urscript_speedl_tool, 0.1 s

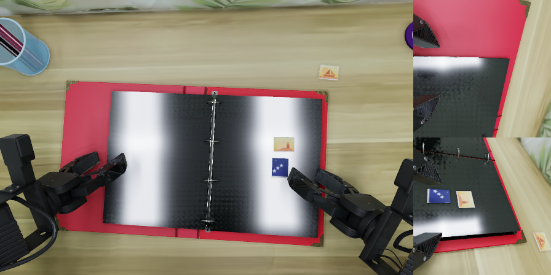R 169 673 -34, -47 75 47, 83 55 -5, 72. L -229 688 -3, 40 80 44, 90 -42 -5, 71. Camera 720, -4 100 6, 100 4 0

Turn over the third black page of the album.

speedl(in_tool([0.007, -0.002, -0.018, 0.26, 0.00, 0.14]), a=5) # right
rq_move(89) # right
speedl(in_tool([0.000, 0.000, 0.000, 0.00, 0.00, 0.00]), a=5) # left
rq_move(89) # left
